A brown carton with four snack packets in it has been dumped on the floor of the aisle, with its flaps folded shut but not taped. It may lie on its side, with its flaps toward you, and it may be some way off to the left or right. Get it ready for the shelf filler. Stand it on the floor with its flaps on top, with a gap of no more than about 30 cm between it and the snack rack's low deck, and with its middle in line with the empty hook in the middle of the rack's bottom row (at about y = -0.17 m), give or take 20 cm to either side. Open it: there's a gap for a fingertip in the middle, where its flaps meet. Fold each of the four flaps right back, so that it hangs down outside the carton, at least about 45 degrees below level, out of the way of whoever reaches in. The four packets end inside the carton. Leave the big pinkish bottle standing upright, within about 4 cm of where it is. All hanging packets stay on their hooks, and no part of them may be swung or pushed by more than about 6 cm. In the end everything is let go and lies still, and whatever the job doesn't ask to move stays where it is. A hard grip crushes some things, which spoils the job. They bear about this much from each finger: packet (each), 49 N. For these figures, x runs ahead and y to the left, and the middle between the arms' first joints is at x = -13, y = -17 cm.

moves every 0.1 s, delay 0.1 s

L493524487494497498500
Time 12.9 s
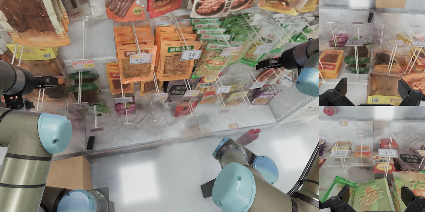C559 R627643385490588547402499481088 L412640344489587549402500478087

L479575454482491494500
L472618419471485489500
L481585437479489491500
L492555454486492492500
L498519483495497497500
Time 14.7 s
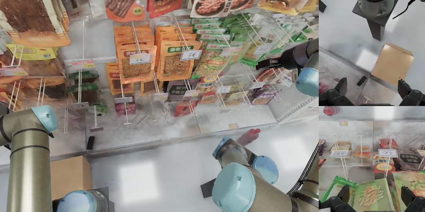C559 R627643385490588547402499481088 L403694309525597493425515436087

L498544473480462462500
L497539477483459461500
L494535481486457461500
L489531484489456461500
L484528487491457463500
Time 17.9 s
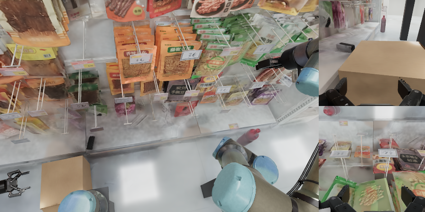C559 R627643385490588547402499481088 L335831295587535535537500407087

L511594485499505503500
L515581485499505503500
L515565487499504502500
L514548490499503502500
L509529494
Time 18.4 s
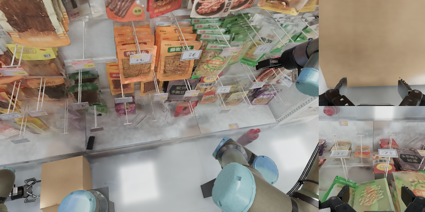C559 R627643385490588547402499481088 L340869289588540527530500405087

L505512497
L501503499
hold
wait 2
R498504496500499498500 L505500501500500501500
R496507492501498496500 L511500503500500503500
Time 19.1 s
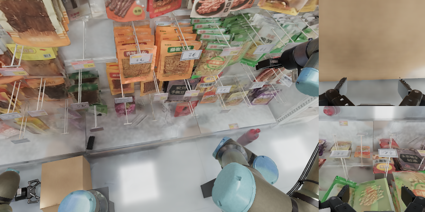C559 R627643385490588547402499481088 L342874288587541526529500404087

R494510488501498495500 L515499504500501504500
R494510488502498495500 L513497506501501504500
R494509489501498495500 L513498505500501504500
R495509489501497495500 L513497505500500503500
R495509489501497495500 L513497505500500504500
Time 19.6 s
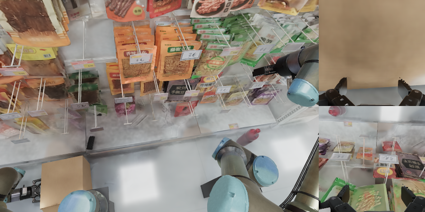C559 R624647380495588548403507478088 L349874289586545526528501404087

R495510488502497495500 L513496505501500503500
R494510488502498494500 L514496506500501504500
R494509489501498495500 L514497505500501503500
R494509489501498495500 L514497505500501503500
R495509489501498495500 L513497505500500503500
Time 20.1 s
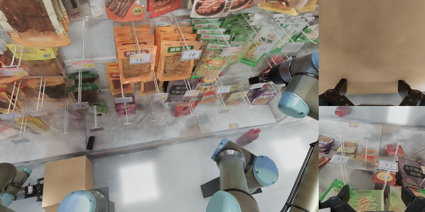C559 R622652375500587549404515474088 L356873291583550525527503404088

R494510488501497494500 L514496506
R494510488501497495500 L514496506500500503500
R494509489501497495500 L513496506501500503500
R495509489502498495500 L514496506501500503500
R495509489502498495500 L514496506500500503500
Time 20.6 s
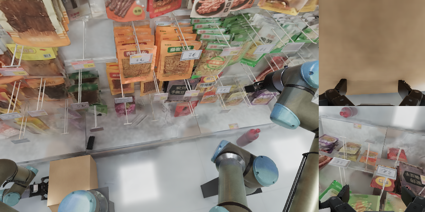C559 R619656370505586551407523471088 L362872293581553525527504404088

R495510488502498495500 L515496506
R494509489501497495500 L514496506500500503500
R494509489501497495500 L513497506501500503500
R494509489501498495500 L514496506501500503500
R495509488501498495500 L514496506500501502500
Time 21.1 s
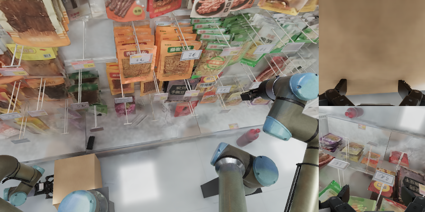C559 R617661365510584553410530468088 L369871295579556525527506404088

R494509489501498495500 L515496506500501502500
R495509489501498495500 L514496506500500503500
R494510489502498495500 L514496506
R495509488502498495500 L514496506500500502500
R494509488502497495500 L514497507501501502500
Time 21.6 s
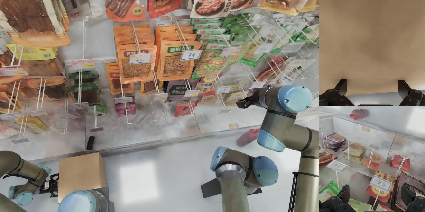C559 R615665360515582555414538466088 L376870297577559525526507404088

R494509489501497495500 L515496506
R494510489501498495500 L514496506501500502500
R495509489501498495500 L514496506
R495509489501498495500 L514497506500500502500
R495509489501498495500 L515497506500500502500
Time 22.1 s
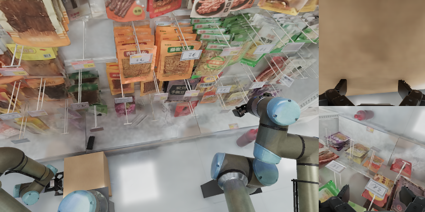C559 R612669355519580557419545463088 L383869299575561525525508404088

R494510488502498495500 L515496505
R494510488502498495500 L515496505501500502500
R494510489501497495500 L514496505
R494509490501497495500 L514496505501500502500
R495510489501498495500 L515496505
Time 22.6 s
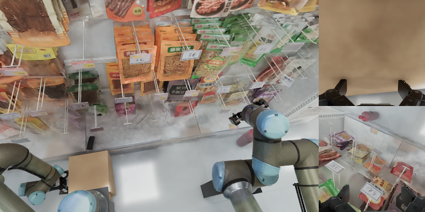C559 R609674350523577559424552462088 L390868301573563525525510404088

R495510489501498495500 L516497505501500501500
R495510489501498495500 L516497505
R494509490501497495500 L516498504501500501500
R494509489501498495500 L516497504
R494510489501498495500 L517497503
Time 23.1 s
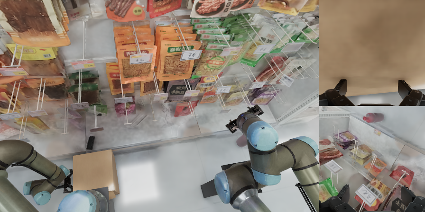C559 R607678345527574562430559460088 L396867303572564526525511404088

R494511488501498495500 L518497503500500501500
R494511488501497495500 L518497503
R495510489501498495500 L517498503
R495510489501498495500 L516498503501500500500
R495510489501498495500 L517498503
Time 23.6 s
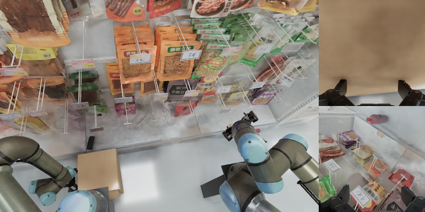C559 R604682340530571564436565459088 L403865305571565526525512404088

R494510488501497495500 L517497503
R494510489501498495500 L518497503501500500500
R494509489501498495500 L516497502
R495510489501498495500 L517497502
R495510489502497495500 L517497502501501500500
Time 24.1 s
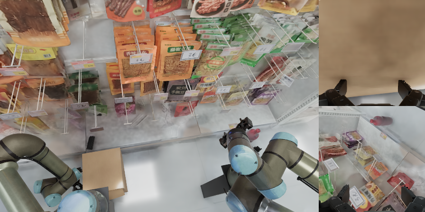C559 R602687335533567566443570458088 L410864306570565528524514404088

R495510489502497494500 L518497503
R494510489501498494500 L517497503
R494509489501498495500 L516497503500500500500
R494509489501498496500 L517497502
R494509489502497495500 L517498502501500500500
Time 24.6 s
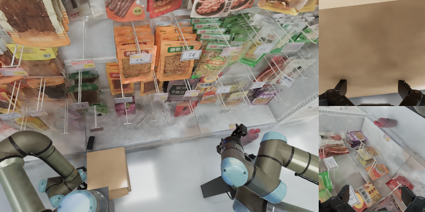C559 R599691329536563569450576457088 L417863308570565528524515404088

R494510489501498495500 L518497502
R494509489501498495500 L517497503
R495508489501498495500 L517497502
R494508489501497495500 L516497503501500500500
R494509489502497495500 L517497502
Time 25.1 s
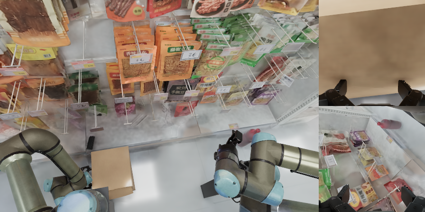C559 R597695324539559571458580457088 L424862309570565529524516404088

R494509489501498495500 L517497503
R494509489502498495500 L517497502
R494508490501498495500 L516497503
R494509489501497495500 L516497502
R494509489501498495500 L517497503498500499500
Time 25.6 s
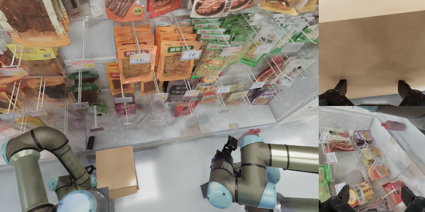C559 R595700319540554574467584457088 L432861310570565529524517404088

R493510488501498496500 L517497502497500498500
R494510488501498495500 L518497502497501498500
R494509489501497495500 L516497502498501498500
R494509489501498495500 L517497502498501498500
R494509489501498496500 L516497502497500497500
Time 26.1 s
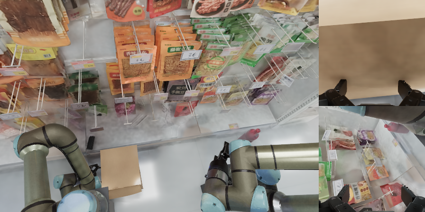C559 R592704315542550576474587457088 L438860311571565526523514404088

R494509488501498495500 L517497502497500497500
R494509489502497495500 L516497503498500497500
R494509489502498495500 L516497503498500497500
R494509489501498495500 L516497503498500497500
R494509489501498495500 L516497503498501496500
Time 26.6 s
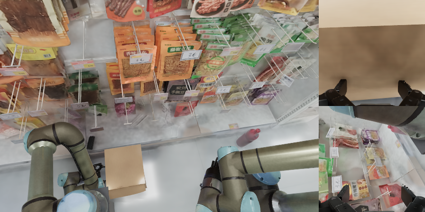C559 R589708309543544579483590459088 L446858313574562524524509403088

R494510489501497495500 L517497503499501496500
R494510488501497495500 L517497503499501496500
R494509488501498495500 L516497503499500496500
R494509489501498496500 L516497503499500496500
R494509489501498496500 L516497503499500495500
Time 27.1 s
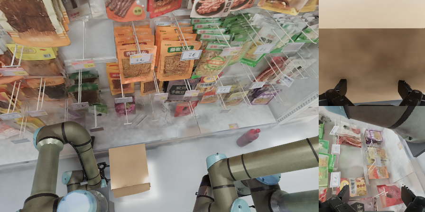C559 R587713304543540581492591460088 L453857314578558522523505403088

R494510488501497495500 L517497503499501494500
R493510488501498495500 L517497503500501494500
R494509489501498495500 L516497503500500494500
R494509489501498495500 L506498501500500497500
R494509489502498495500 L495499499
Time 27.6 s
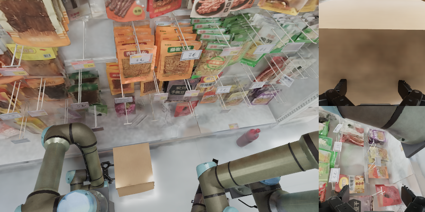C559 R584717299543535583500592461088 L460856315583552521523503403088

R494509490501498496500 L489499497
R495507491501498496500 L489499499
R496506492501498497500 L491499499
R496506492501498497500 L492500500
R497505494 L494499499
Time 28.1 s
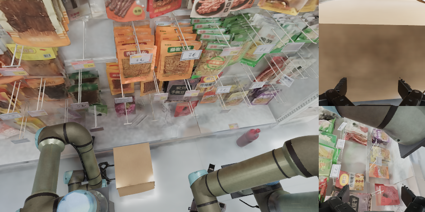C559 R582720295543531585508593463088 L456856314583552521523502403088

R497505494500499497500 L494499500
R497504495 L494499500
R497504495501499497500 L494500500
R498504496 L495499500
R498504496501499498500 L495499500
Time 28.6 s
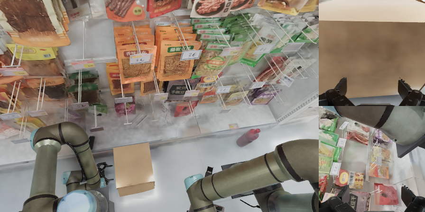C559 R581722293542528586511593464088 L454856313583552521523502403088

R498503496 L495499500
R498503496500499498500 L496500500
R498502496 L496499500
R498502497 L497499501
R498502497500499499500 L497499501
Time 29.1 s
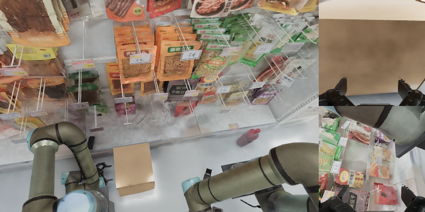C559 R580724291542527587514592464088 L452856313583552521523502403088

R499502498 L497500501
R499502497 L497499501
R499502498500500499500 L497499501
R498502498 L498499500
R498502498 L497500500
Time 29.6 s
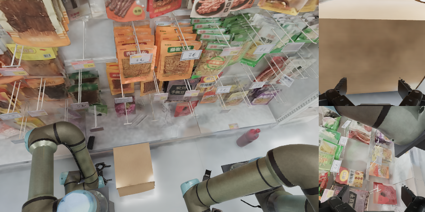C559 R579725290542526587516592465088 L451856313583552521523502403088

R499501498501500499500 L497499500
R499502497 L497499501
R499502498501499499500 L498499501
R499502498 L498500501
R499501498 L497499501
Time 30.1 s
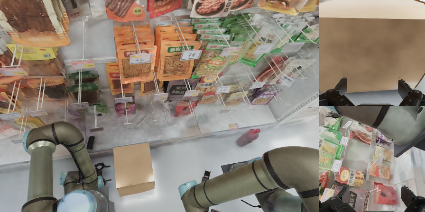C559 R579725289542525587517592466088 L450856313583552521523502403088

R499501498 L497499501
L498499501
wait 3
R496502499
R485509496499499500500
R469520492498497501500
